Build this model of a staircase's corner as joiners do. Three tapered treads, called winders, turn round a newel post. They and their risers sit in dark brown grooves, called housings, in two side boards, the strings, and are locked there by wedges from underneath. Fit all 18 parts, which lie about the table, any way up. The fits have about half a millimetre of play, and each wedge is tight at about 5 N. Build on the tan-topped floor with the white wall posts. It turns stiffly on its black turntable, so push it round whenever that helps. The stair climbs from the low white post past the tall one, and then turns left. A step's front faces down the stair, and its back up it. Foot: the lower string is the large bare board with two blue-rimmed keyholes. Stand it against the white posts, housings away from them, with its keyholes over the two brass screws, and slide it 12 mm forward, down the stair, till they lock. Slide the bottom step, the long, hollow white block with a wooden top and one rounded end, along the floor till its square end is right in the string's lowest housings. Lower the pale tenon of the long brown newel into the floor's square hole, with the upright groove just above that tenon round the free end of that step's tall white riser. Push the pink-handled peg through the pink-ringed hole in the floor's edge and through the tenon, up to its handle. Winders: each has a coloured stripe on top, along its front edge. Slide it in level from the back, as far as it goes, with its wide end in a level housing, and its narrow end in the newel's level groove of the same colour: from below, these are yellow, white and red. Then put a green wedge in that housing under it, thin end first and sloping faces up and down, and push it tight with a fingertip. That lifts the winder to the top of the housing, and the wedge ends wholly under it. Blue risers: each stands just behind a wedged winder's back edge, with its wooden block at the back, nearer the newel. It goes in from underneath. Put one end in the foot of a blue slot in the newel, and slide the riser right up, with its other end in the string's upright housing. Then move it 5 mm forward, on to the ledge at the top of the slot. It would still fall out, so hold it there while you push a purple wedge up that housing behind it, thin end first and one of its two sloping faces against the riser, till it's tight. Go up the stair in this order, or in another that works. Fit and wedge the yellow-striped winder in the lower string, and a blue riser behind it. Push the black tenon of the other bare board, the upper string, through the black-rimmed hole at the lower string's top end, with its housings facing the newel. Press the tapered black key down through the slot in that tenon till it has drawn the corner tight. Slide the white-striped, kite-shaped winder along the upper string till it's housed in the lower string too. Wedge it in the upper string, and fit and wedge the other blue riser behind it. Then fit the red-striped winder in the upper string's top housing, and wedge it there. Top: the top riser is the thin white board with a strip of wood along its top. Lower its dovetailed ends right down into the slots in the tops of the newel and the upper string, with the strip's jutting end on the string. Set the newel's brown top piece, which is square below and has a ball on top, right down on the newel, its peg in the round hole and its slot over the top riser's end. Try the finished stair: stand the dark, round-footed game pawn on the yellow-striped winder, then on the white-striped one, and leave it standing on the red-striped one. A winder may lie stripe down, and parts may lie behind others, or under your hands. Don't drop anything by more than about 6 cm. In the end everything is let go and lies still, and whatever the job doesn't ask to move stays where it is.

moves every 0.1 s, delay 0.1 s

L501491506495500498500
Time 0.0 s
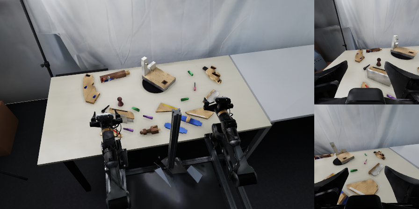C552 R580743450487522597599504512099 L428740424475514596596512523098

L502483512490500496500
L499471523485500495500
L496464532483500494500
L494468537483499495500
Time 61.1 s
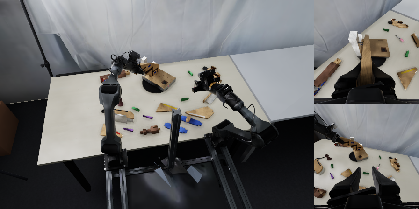C552 R556719461463545581589491545030 L472746514544572553577499436018

R505517498491504501500 L491498505502499501490
R505517497491504501500 L490498506
R505517497491504502500 L490498506
R505517498491504502500 L490498507
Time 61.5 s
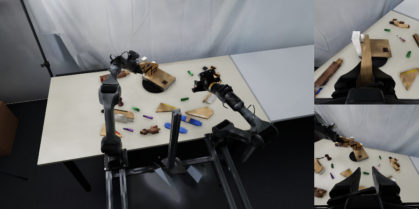C552 R556719461463545581589491546030 L470746515544572554578500437018

R505517498491504502500 L491498505
R505517498491505502500 L491498504
R505517498491505502500 L491498505
R505517498491505502500 L490498506500499501490
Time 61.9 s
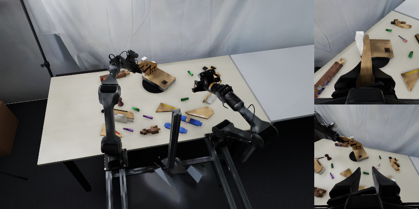C552 R556719461463545581589490545030 L468746517543572554578501437018

R505518498491504502500 L490498505
R505518498491504502500 L489500504
R504518497491504502500 L488501504
R505517497491504502500 L487503504500497502490
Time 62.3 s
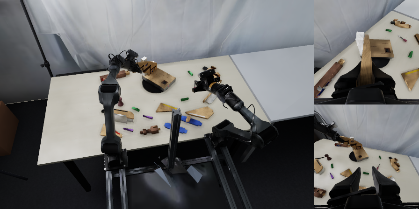C552 R556719461463545581589490546030 L468746517544572554577500437018

R505517498491504502500 L487504504499497502490
R505517498491504502500 L487504504499496502490
R505517497491505502500 L487504503499496502490
R505517498491505502500 L488503503499497501490
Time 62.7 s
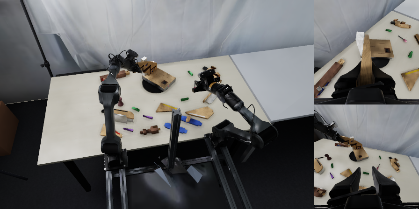C552 R556719461463545581588490546030 L468746517544572554578500437018

R505517498491505502500 L490503502
R505517498491504502500 L492502501
R505517498491504501500 L495501500499499501490
R505518497491504501500 L497500500
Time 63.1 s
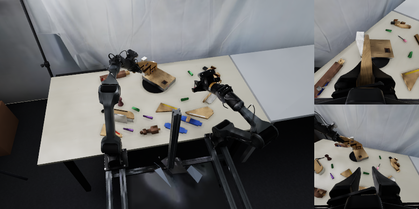C552 R556719461463545581589490546030 L468746517544572554578500437018

R505517497491504502500 L499499499499500500490
R505517498491505502500
R505517498491504502500 L499499499
R505517498491505502500 L499499499
R504517497491504502500 L498499499
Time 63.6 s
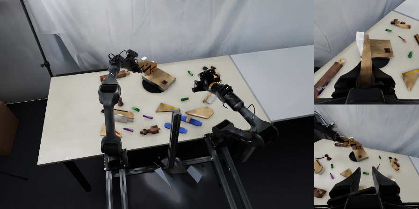C552 R556719461463545581589490545030 L468746517544572554578500437018

R505517497491504502500 L498499499
R505518498491504502500 L498499499
R505518497491504502500
R505517497491505502500 L499499499
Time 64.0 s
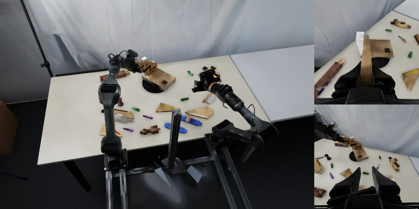C552 R556719461463545581588490546030 L468746517544572554578500437018

R505517498491505502500
R505517498491505502500 L498499499
R506518498491504502500 L498499499
R506518498491504501500 L498499499
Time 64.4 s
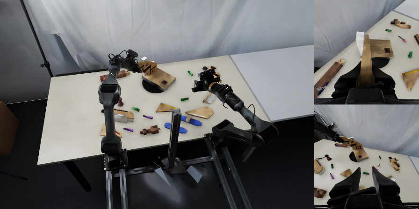C552 R556719461463545581589490545030 L468746517544572554578500437018

R505518497491504501500 L498499499
R505517497491504502500
R505517498491505502500
R505517498491504502500 L499499499
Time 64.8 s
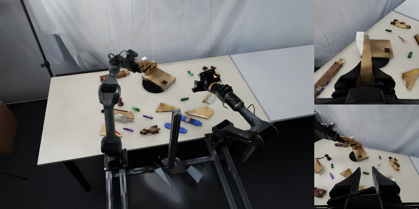C552 R556719461463545581589490545030 L468746517544572554578499437018

R505517498491504502500 L498499499
R504517497491504502500
R504517497491505502500
R505517498491505502500
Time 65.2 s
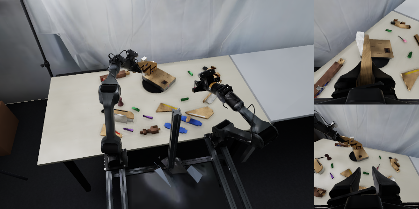C552 R556719461463545581588491546030 L468746517544572553578499437018

R506518498491505502500
R506518498491504501500
R506518498491504501500
R506518498491504502500
